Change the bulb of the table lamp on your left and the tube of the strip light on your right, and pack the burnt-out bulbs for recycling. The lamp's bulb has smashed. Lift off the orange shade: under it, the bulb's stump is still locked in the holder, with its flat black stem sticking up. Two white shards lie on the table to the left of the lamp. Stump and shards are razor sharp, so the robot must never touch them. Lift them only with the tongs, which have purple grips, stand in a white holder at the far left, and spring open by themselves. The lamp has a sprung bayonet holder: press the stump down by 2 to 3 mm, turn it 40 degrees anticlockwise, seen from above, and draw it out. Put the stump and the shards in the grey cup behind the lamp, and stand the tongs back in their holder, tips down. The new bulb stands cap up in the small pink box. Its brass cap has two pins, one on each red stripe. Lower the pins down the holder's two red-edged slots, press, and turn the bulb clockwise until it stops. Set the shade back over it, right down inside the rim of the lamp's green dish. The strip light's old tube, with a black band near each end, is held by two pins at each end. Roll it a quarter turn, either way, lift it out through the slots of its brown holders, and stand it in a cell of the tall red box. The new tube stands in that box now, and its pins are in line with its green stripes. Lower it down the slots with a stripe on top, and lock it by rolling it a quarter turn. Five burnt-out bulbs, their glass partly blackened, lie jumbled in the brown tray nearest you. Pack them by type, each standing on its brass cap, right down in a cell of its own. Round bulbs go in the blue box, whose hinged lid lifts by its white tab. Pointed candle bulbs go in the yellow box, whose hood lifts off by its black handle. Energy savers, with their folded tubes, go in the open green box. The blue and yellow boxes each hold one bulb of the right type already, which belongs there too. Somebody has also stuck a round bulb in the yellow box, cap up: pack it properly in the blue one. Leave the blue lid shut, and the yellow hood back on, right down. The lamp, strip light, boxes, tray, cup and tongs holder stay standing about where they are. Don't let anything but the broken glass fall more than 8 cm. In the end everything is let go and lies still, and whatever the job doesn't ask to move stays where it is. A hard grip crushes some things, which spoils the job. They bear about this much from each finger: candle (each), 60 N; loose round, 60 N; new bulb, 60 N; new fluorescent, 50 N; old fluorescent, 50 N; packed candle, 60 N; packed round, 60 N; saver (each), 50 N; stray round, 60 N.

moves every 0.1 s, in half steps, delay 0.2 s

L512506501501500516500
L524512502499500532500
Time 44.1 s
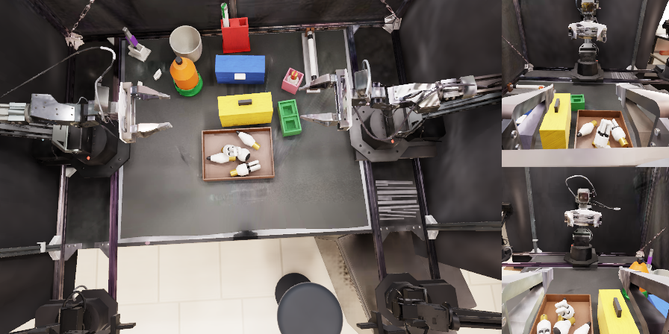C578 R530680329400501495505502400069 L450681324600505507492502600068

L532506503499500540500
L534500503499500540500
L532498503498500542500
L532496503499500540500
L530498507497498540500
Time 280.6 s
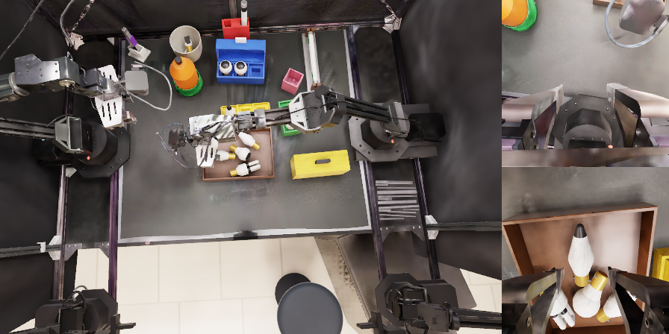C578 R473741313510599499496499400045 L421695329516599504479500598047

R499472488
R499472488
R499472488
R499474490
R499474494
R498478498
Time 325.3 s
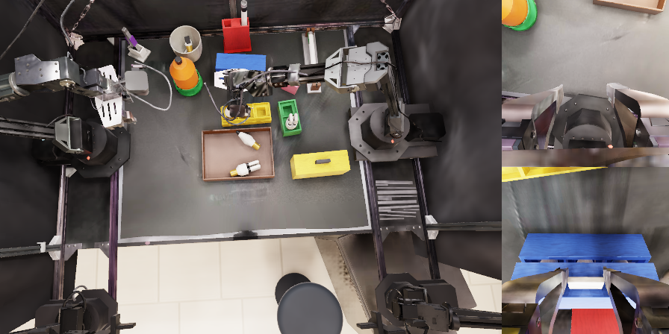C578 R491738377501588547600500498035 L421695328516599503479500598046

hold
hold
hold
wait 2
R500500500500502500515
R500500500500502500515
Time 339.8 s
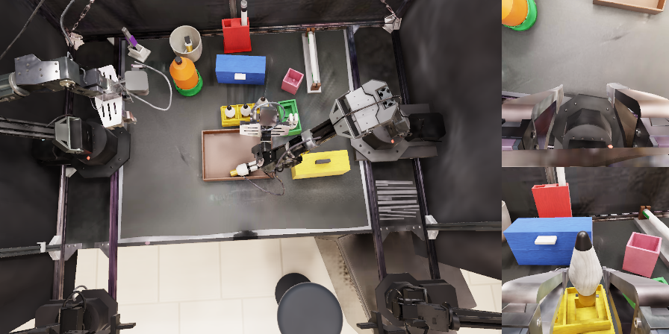C578 R510732351497530595400495498034 L421695328516599503479500598046

R498522500
R498518500
R496514498
R494516497
R494510497
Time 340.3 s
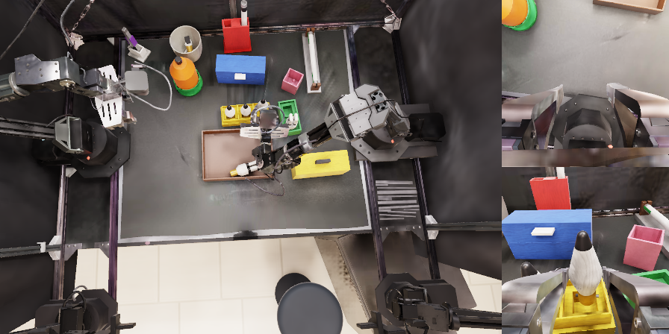C578 R510736351497529596400496498034 L421695328516599503479500598046

R494510497
R494512499
R496514500
R496512500
R496512500
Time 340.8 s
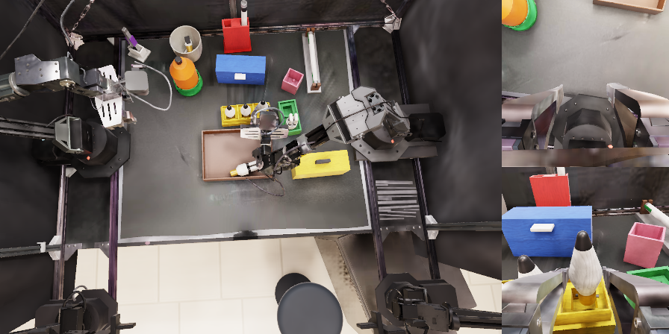C578 R510737351496528596400497497034 L421695328516599503479500598046

R496512500
R496512500
R496512500
R496512500
R496512500
R496512500
R496512500
R496512500
R496512500
R496512500
R496512500
R494494499496502504490
R492476499494502505490
R492478499494502505490
R492480499495502506490
R492484499495502506490
R492486499495502506490
R494494499498500504490
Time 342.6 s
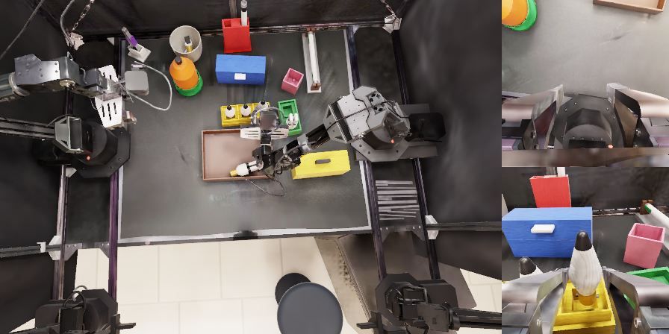C578 R510736351496529596400496497034 L421695328516599503479500598046

R494500501
R496506502498500502490
R496506502
R496508502
R496510502
R496514502
R494514501
R496514502
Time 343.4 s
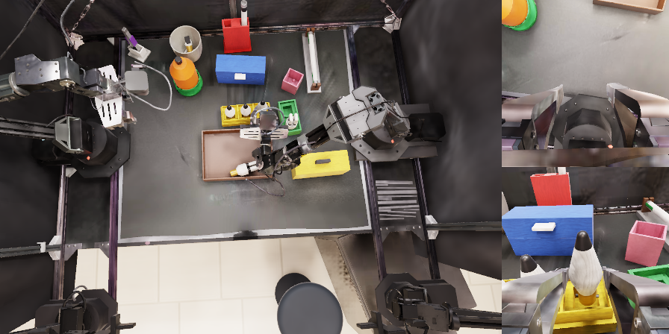C578 R509737351496529596400495497034 L421695328516599503479500598046

R496514502
R496512502
R496514502
R496514502
R496514502
R496514500
R496514500
R498512502
R496514502
R496514502
R498514502
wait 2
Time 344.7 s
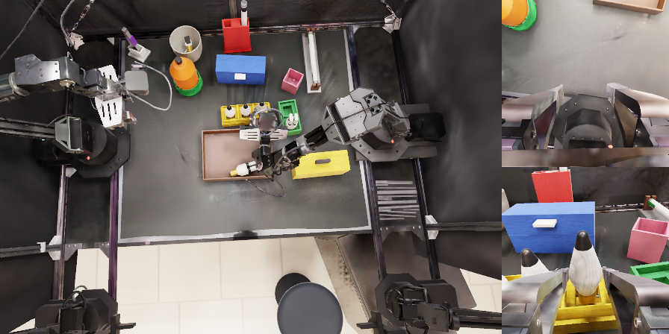C578 R509739350495529595400495496034 L421695328516599503479500598046

hold
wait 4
R500504500
R502510500
R502518502
R502520502
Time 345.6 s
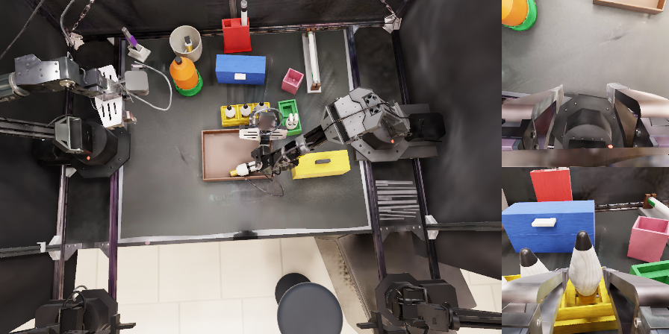C578 R509740351496529595400495497034 L421695328516599503479500598046

R500514502
R500506502
R498504500500500498514
R498504500500500498511
R500502500500500500509
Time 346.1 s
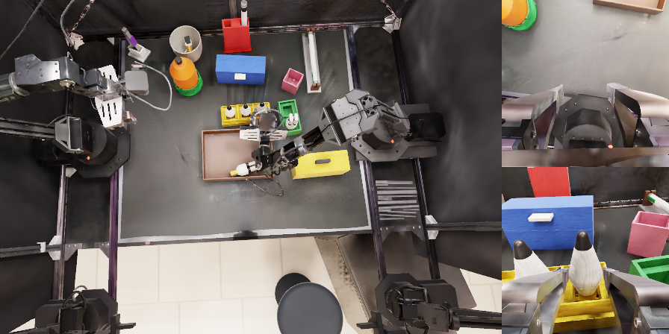C578 R509742351496529595400495498035 L421695328516599503479500598046

hold
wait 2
R504478502
R506454503
R506430503
R506414501
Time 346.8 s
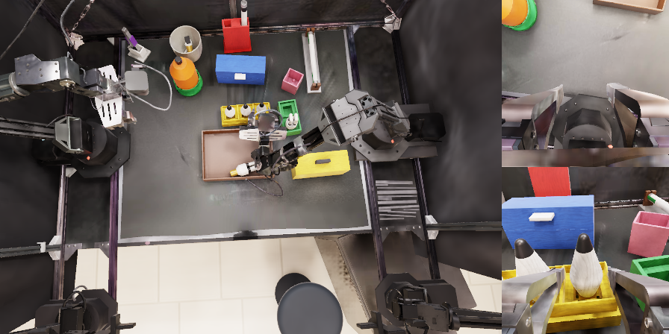C578 R509740351496529596400495497044 L421695328516599503479500598046

R505420492495488494500
R503430486491476487500
R500452472489464485500
R497468462487458485500
R496482453487456483500
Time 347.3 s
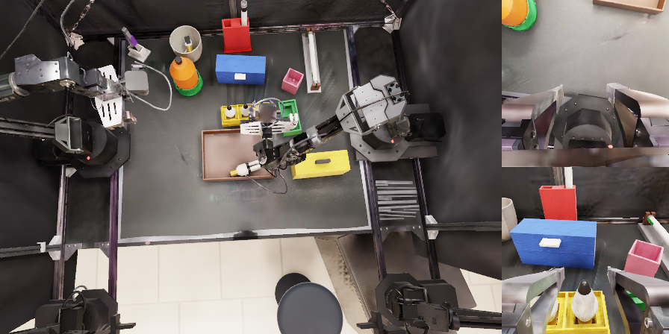C578 R509725350489534593401502488044 L421695328516599503479500598046

R496488451488456481500
R498494450486458481500
R498498448486458481500
R501500446484460481500
R503504446484460481500
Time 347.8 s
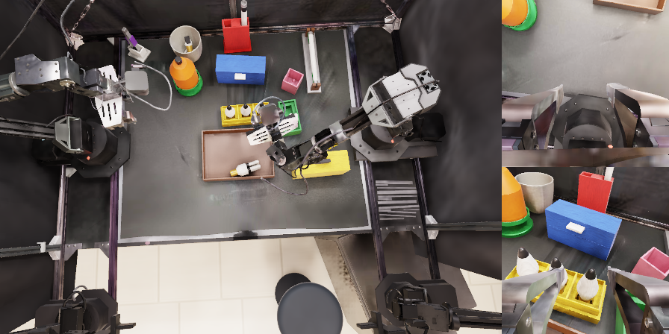C578 R508723342467546582411513457044 L421695328516599503479500598046

R501504446484458481500
R499504444486458481500
R499502444486458481500
R501504442486458481500
R501502442483458483500
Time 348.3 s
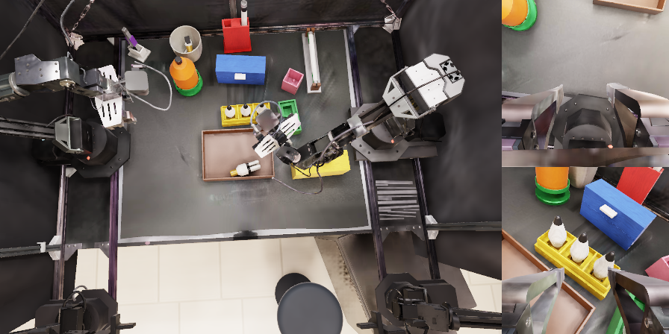C578 R507723331453561564431520431044 L421695328516599503479500598046

R499504442483458483500
R495500439483458483500
R493496441483460485500
R491496443481460484495
R491496447481462484495
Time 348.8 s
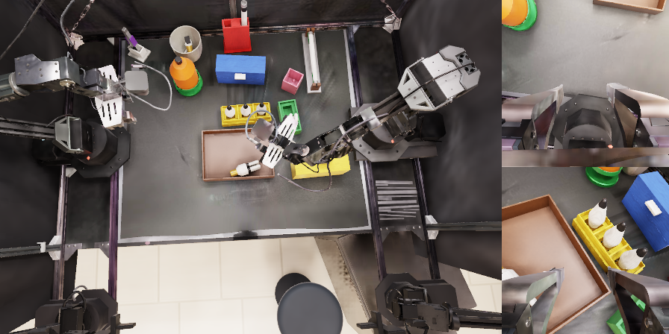C578 R507724320446574541460521411044 L421695328516599503479500598046

R488496449481462486500
R489496447481462486500
R488506451481464484500
R490514453481464482500
R490522457481464482500
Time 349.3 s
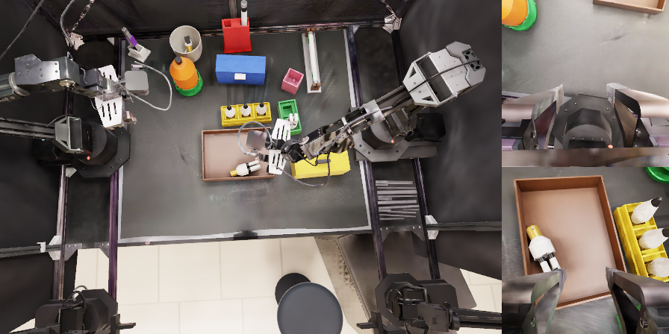C578 R506725311450585517493516402040 L421695328516599503479500598046

R489526459479464482500
R489528465481468482500
R490530471481472484500
R490520479487484491500
R487514483488490495500
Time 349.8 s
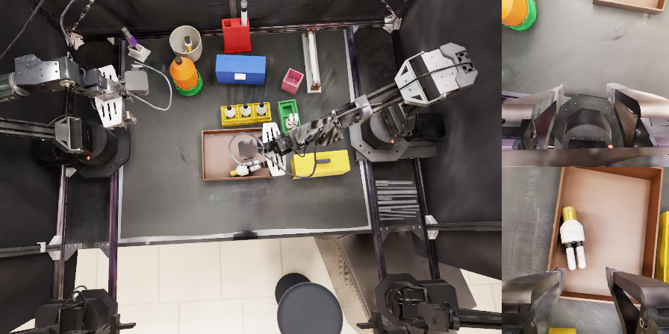C578 R506731304462592495524505403040 L421695328516599503479500598046

R487516483490490497500
R489516485492490497500
R487514489494496499500
R485512491
R485512493498498504500
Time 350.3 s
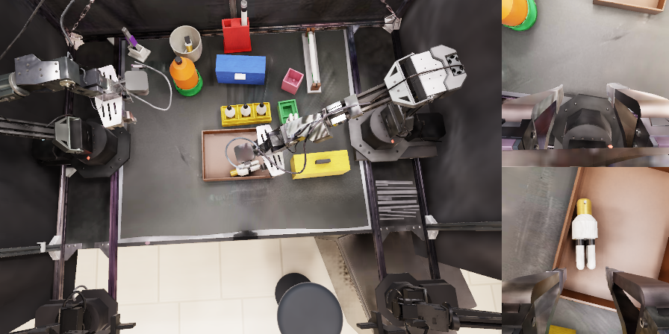C578 R506736303467594489532500405040 L421695328516599503479500598046

R485510493
R486510495
R488506495
R492504495
R492502495
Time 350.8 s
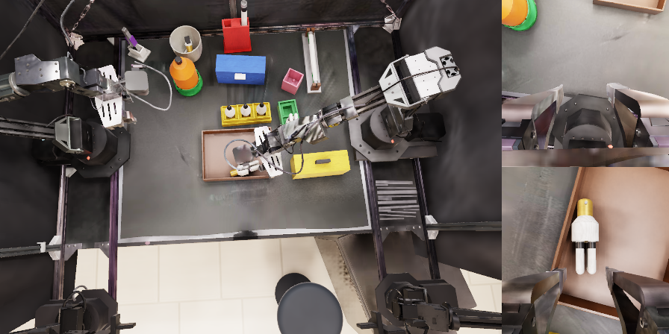C578 R505738303467594488533500405040 L421695328516599503479500598046

R495502494
R495502494
R495500494
R496502496
R496500496
hold
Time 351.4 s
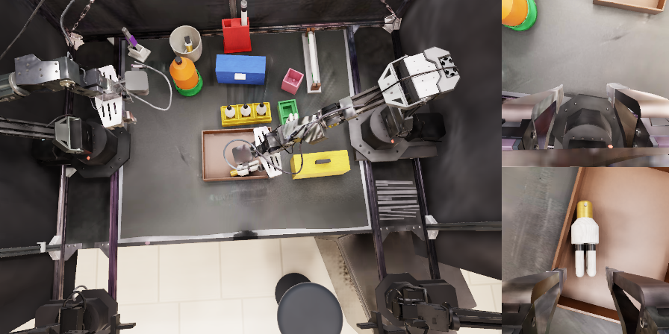C578 R504738303466593488532499405040 L421695328516599503479500598046

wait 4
R496512500
R494526497
R494538497
R498542500
R502530498
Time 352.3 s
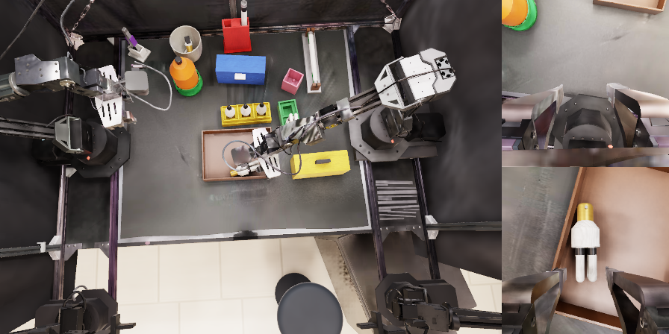C578 R502742302465593487532499405040 L421695328516599503479500598046

R506528501
R508528503
R508528503
R510528501
R510526503
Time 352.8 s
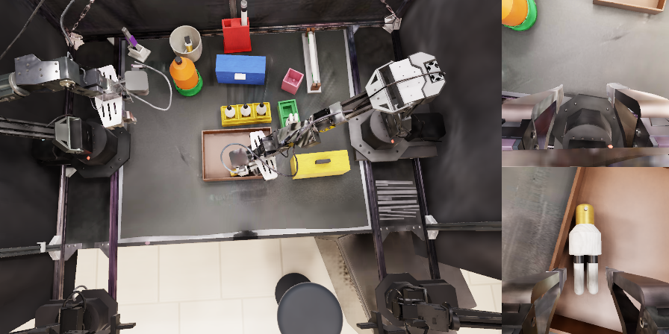C578 R501746301464592487532499405040 L421695328516599503479500598046

R512522503
R512520503
R512524503
R514520503
R514514503
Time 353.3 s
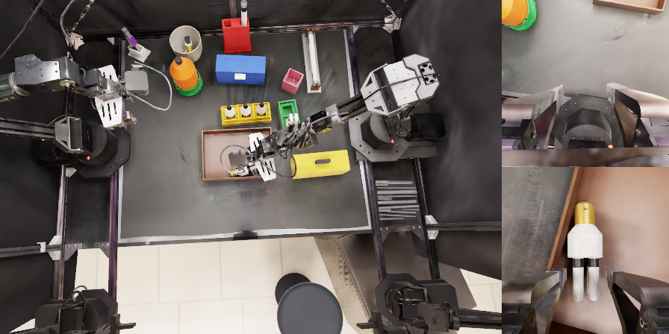C578 R500749301464592487532499405040 L421695328516599503479500598046

R514510503
R514510503
R514510503
R514510503
R512510503
R508506503502498498461
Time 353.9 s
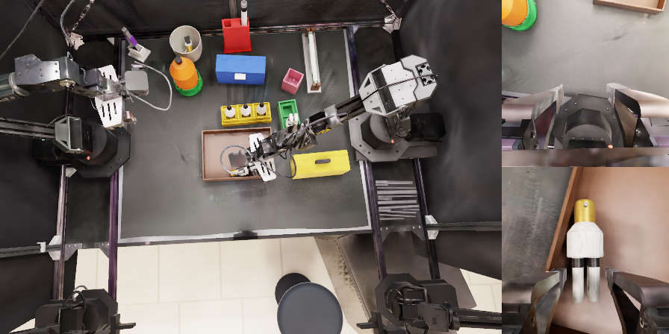C578 R501751301465593487532499405040 L421695328516599503479500598046

R504502500500498500461
R502500500500500500473
R502500500500500500474
R502500500500500500474
hold
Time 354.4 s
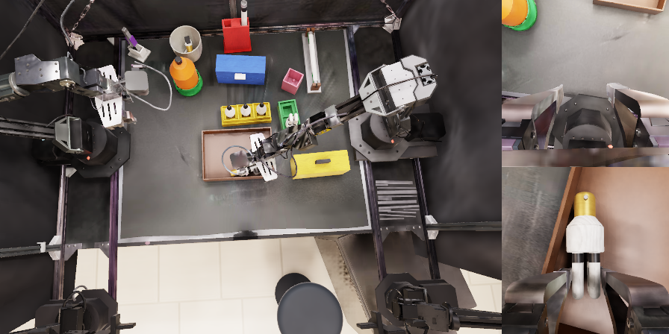C578 R502751302465593487533500406027 L421695328516599503479500598046

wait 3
R492466499500500502490
R486434499499498506490
R482408498499500508490
R478394498497502510490
R484406501490514505490
R490420503482526498490
R491436511476536496490
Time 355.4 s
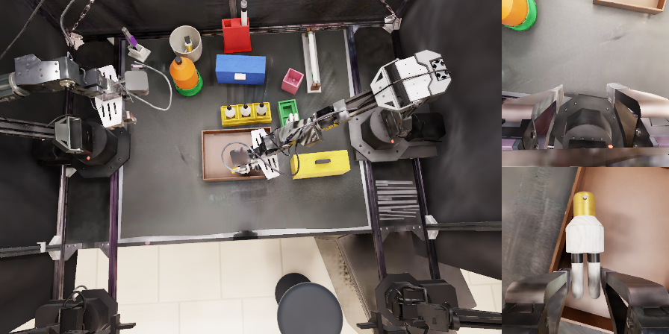C578 R503739302466593487532499405027 L421695328516599503479500598046

R491442515474538494490
R490446517474540494490
R492446517474540494490
R493446515474538496490
R493446515474538496490
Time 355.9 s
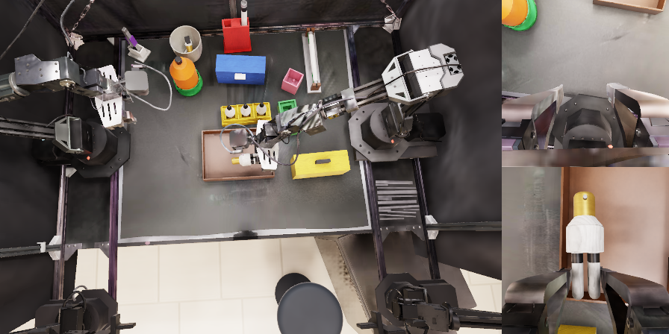C578 R505732305471594481503481402027 L421695328516599503479500598046

R493446515474538496490
R493448515476538494490
R494450518476538494490
R496450518476536494490
R498454518474536494490
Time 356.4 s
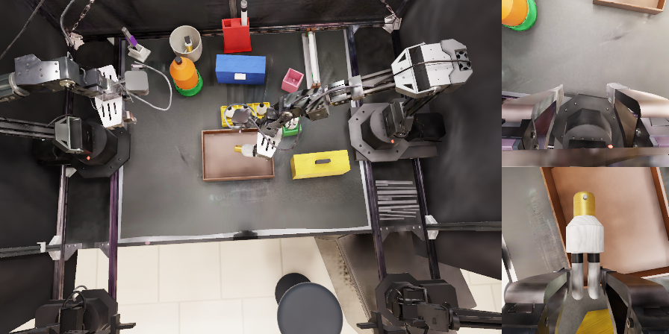C578 R507725308473592472473465410027 L421695328516599503479500598046

R502458518475538492490
R504462518477538490490
R507464517477536490490
R508464519477536492490
R508466521475538492490
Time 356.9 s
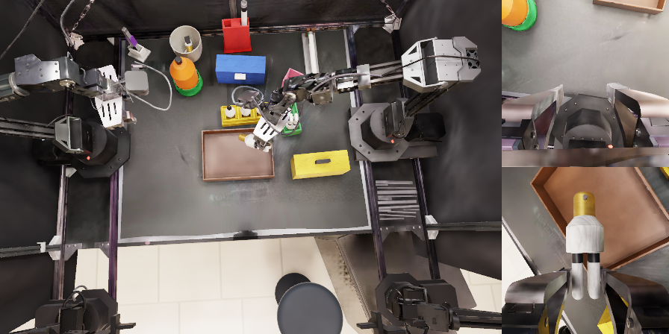C578 R509719312472589464446454429027 L421695328516599503479500598046

R508468521475538492490
R508470521475538492490
R508472521474536494490
R508474523474536494490
R510480525474536494490
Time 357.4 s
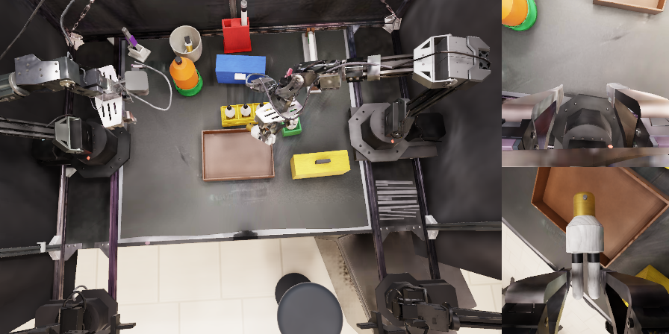C578 R512714316467584457425449458027 L421695328516599503479500598046

R510482527474536494490
R512486527474538494490
R512490529474538496490
R511492531474538498490
R511492531472538498490
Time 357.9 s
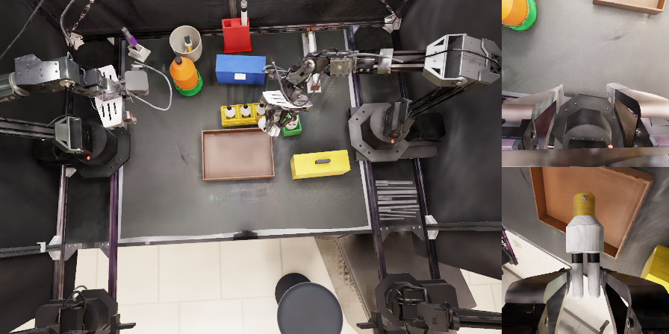C578 R515712321459577452415449490027 L421695328516599503479500598046

R511494533472538498490
R511492531472538498490
R509492531472538500490
R509494531472538500490
R511496533472538500490
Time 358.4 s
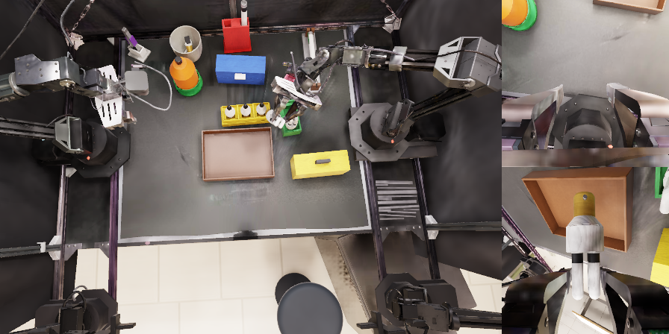C578 R519711328447569450415453524027 L421695328516599503479500598046

R511498533472538500490
R509500533472538502490
R509500533472538504490
R509502533472538504490
R511504533471538506490
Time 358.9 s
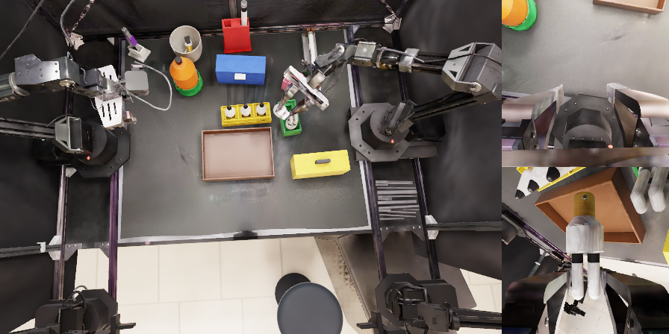C578 R522712334434559454427461556027 L421695328516599503479500598046

R511504533471536506490
R511506533471536506490
R509506535471538506490
R511508533471538506490
R511508535471538508490
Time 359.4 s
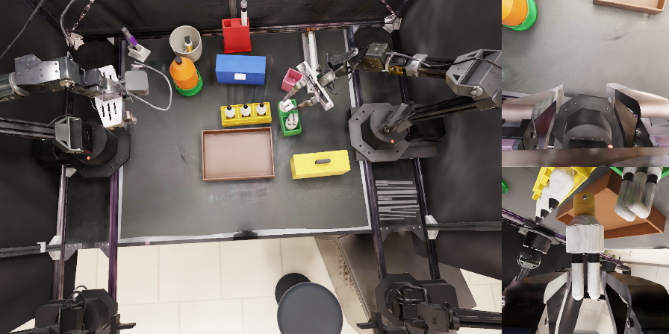C578 R526713341420548463447474581027 L421695328516599503479500598046

R511508535471536508490
R509510533471536506490
R509514531469534505490
R510520525474528504490
R506520523480522502490
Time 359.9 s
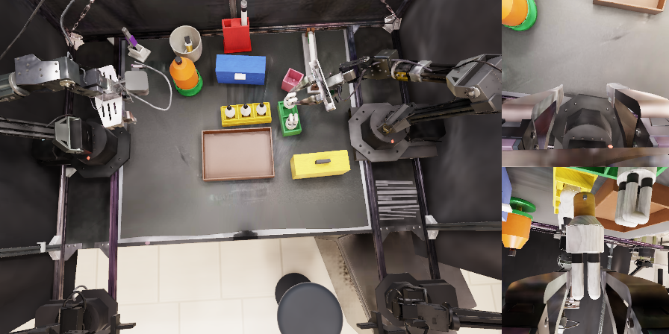C578 R529716347410538477472490595027 L421695328516599503479500598046

R503516516486516501490
R501516510490510501490
R499518506492506501490
R500520504494502501490
R500520504
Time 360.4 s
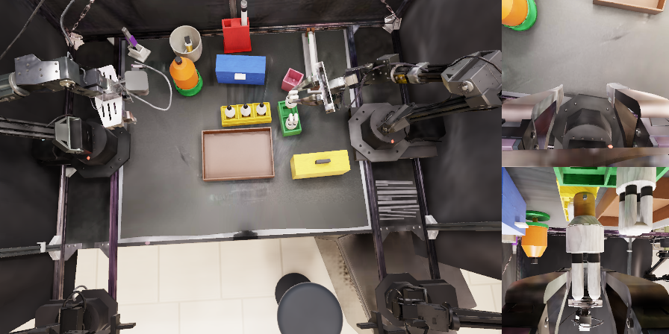C578 R530720350408536484482498598027 L421695328516599503479500598046

R499516506
R497510506
R498506504
R500504502
hold
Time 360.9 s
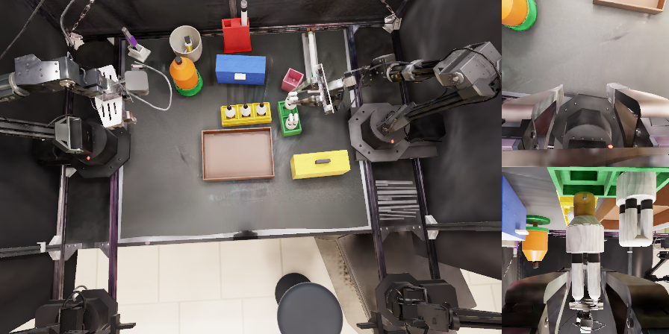C578 R530722350408536484482499598027 L421695328516599503479500598046

hold
hold
hold
hold
hold
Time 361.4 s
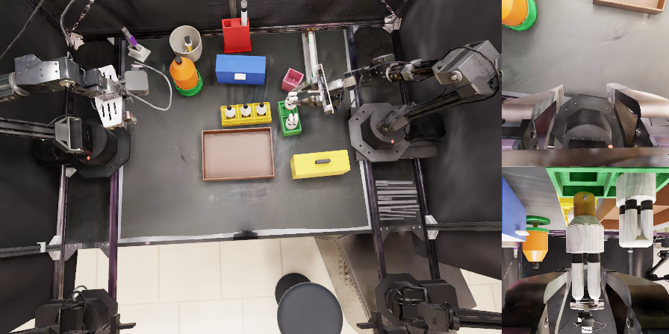C578 R530722350408535484482500598027 L421695328516599503479500598046

hold
hold
R498512502
R498524502
R500522500
R500518500
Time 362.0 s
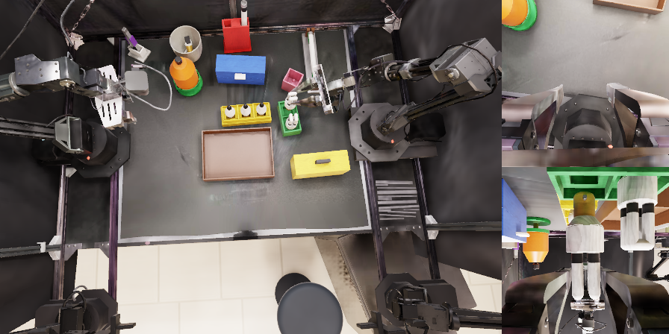C578 R530724351408535484482499598027 L421695328516599503479500598046

R500516500
R500512500
R500510498
R500514500
R500512500
